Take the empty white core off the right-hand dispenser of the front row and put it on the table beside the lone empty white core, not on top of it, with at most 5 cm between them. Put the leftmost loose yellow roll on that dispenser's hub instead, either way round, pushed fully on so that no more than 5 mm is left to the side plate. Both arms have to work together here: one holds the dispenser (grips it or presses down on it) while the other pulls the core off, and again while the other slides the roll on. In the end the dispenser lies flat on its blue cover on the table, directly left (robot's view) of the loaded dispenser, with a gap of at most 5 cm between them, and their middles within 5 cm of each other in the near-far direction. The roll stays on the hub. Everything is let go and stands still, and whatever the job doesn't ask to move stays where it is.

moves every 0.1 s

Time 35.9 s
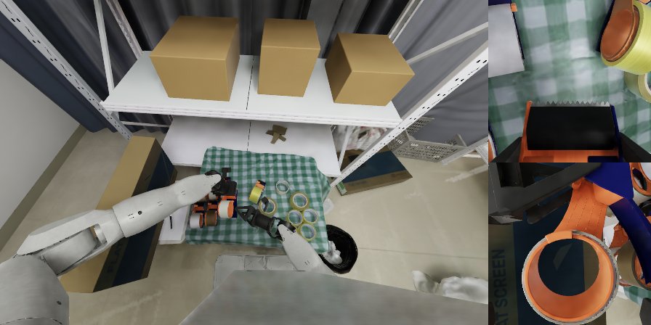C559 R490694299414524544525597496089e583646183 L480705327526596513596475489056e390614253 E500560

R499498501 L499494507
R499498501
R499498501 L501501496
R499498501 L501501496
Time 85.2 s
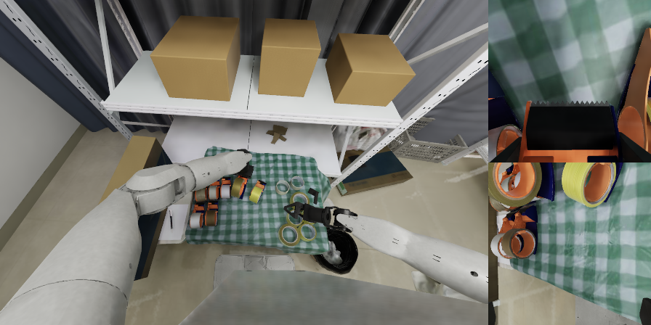C559 R550690299434567534571570500089e657601217 L497725358503600502595498469056e434614288 E500560

R500496500 L504523499
R497495500 L501524497
R499495500 L503526496
R499496500 L499524500
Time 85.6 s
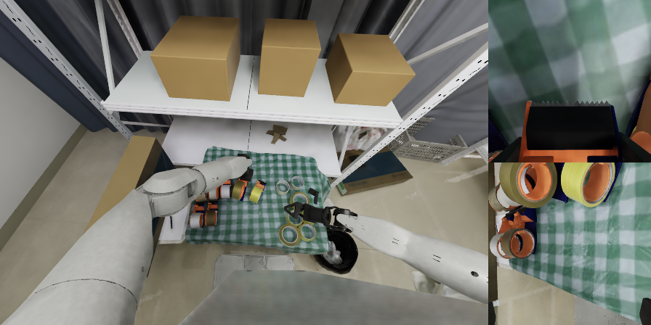C559 R549689299434567534571570500089e657601217 L497736357502600502595499469056e442617287 E500560

R500497500 L503520497
R500497501 L504516498e520510492
R500497501 L503514499e519509492
R500497500 L501514496
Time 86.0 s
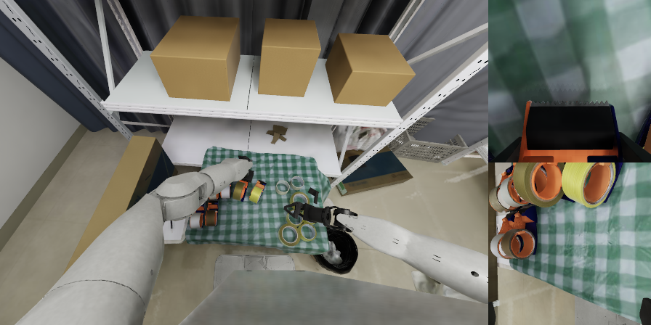C559 R549689299434567534571570500089e657601217 L498741358503600502595498470056e450620285 E500560

R500498500 L500512494
L500508498
L501504498
L502503500
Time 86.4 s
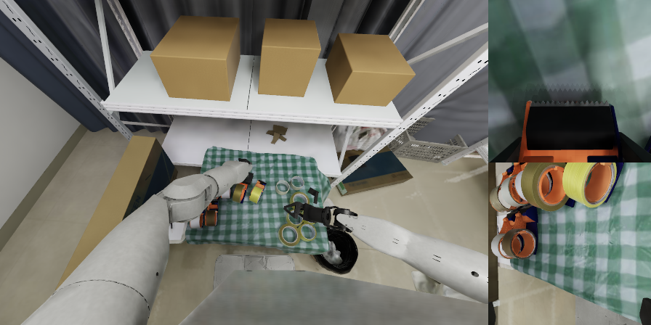C559 R549689299434567534571570500089e657601217 L497745357502600501595498470056e453622284 E500560

L500505500
L500507499
L501505498e511504494
L501502498e506503495
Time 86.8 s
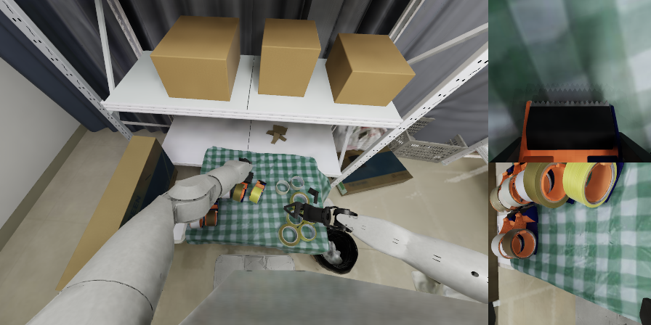C559 R549689299434567534571570500089e657601217 L498746359502600503595499469056e457622283 E500560

R500498500 L501502496
R500498500 L499502495
L500500497
L500500498
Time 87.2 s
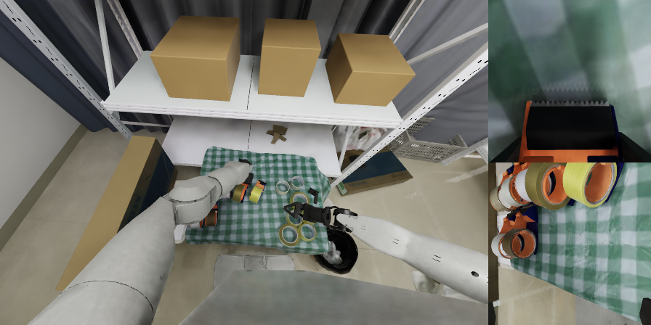C559 R549689299434567534571570500089e657601217 L497747357502600502595499469056e457623282 E500560

R500498500 L500500498
L501499499
hold
R500498500
hold
hold
L500498500
L500498500
L500498500
hold
L500498500
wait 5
L500498501
hold
hold
hold
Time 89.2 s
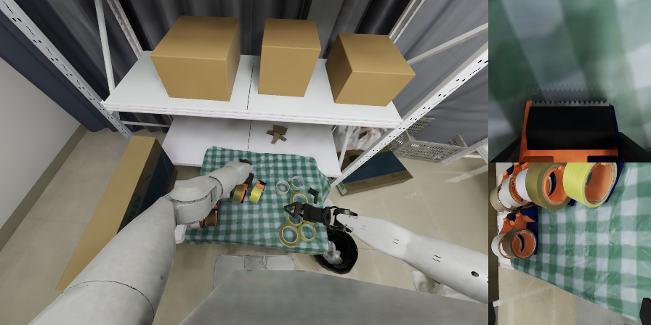C559 R549689299434567534571570500089e657601217 L498747357502600502595499469056e458623282 E500560

L500498500500500500521
L500498500500500500521
L499499500500500500517
hold
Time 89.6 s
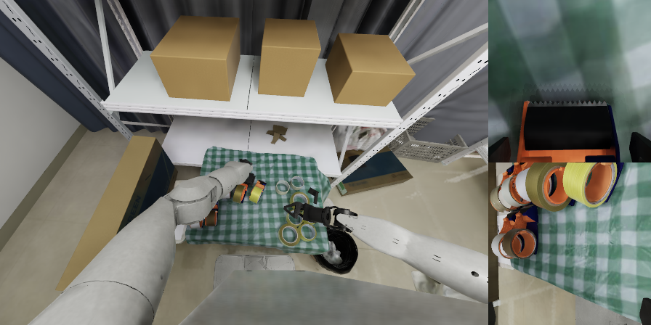C559 R549689299434567534571570500089e657601217 L498747357503600502595498469075e458623282 E500560

L499498500
hold
L499498501
L500494503
L501489505
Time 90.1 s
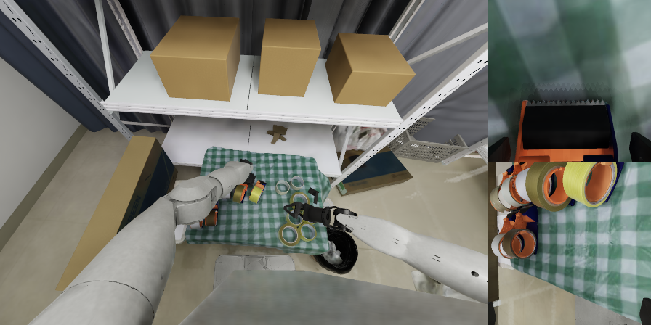C559 R549689299434567534571570500089e657601217 L499747357502600501595498469075e457623283 E500560

L500486506
L499483509
L497480510
L496478508
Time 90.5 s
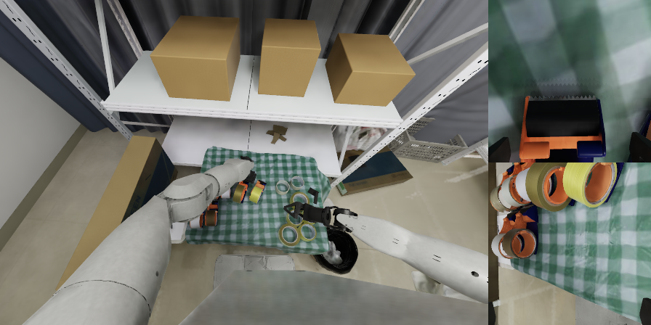C559 R549689299434567534571570500089e657601217 L499742358502600501595499468075e454622284 E500560

L496468503
L494460501
L493454495504500498500
L491453492507500498500
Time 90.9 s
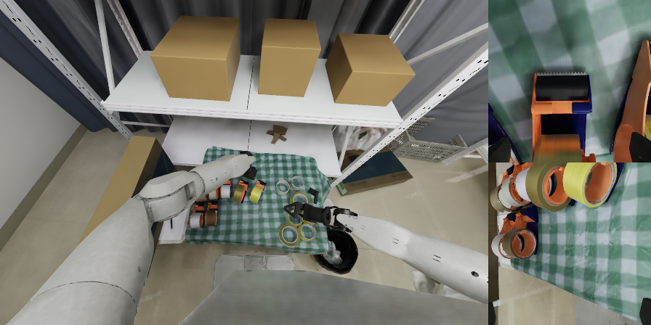C559 R549689299434567534571570500089e657601217 L500726359502600504595499468075e438619284 E500560

L493451481510499496500e433483490
L494449475511499496500e434480488
L493448471513500496500e437480485
L495443473514500495500e442481481
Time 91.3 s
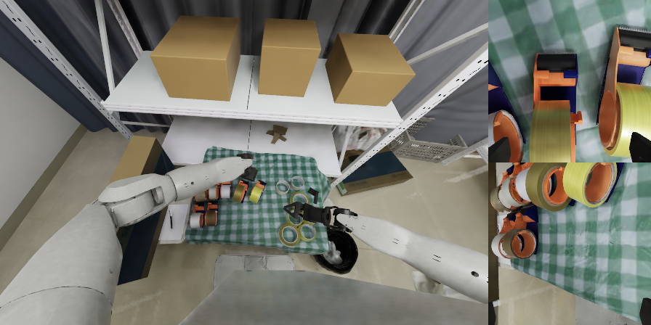C559 R549689299434567534571570500089e657601217 L500709350508598519595499468075e418614280 E500560

L494462482509500497500e462487486
L494483491503500499500
L495498500
L501498500
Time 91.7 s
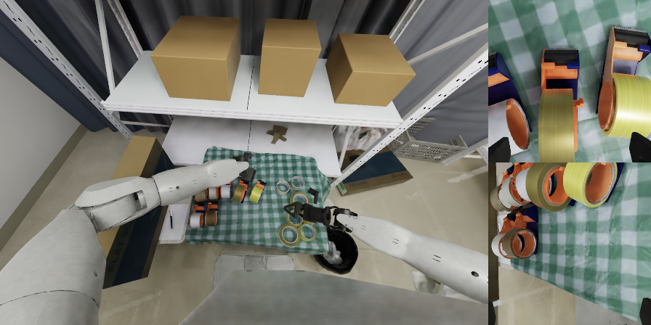C559 R549689299434567534571570500089e657601217 L497702348509597524595499468075e409611277 E500560

L501497500
L501497500
L501498500
R500498500 L501498500
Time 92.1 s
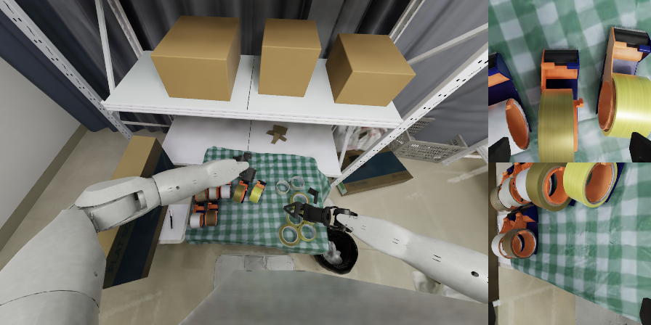C559 R549689299434567534571570500089e657601217 L498702348509597524595499468075e409611277 E500560

L501498500
L501498500
L500498500
hold
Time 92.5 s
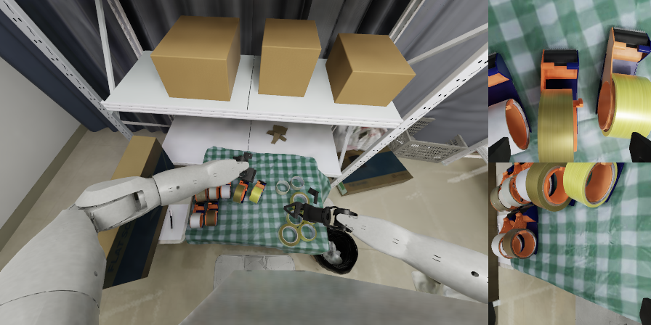C559 R549689299434567534571570500089e657601217 L498702348509597524595499468075e409611277 E500560

hold
L500498500
hold
hold
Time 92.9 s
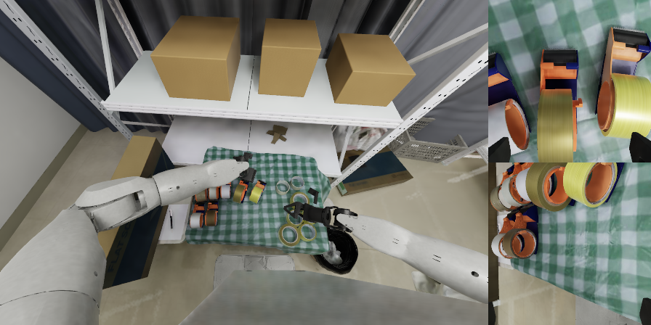C559 R549689299434567534571570500089e657601217 L498702348509597524595499468075e409611277 E500560

hold
hold
hold
hold
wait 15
done
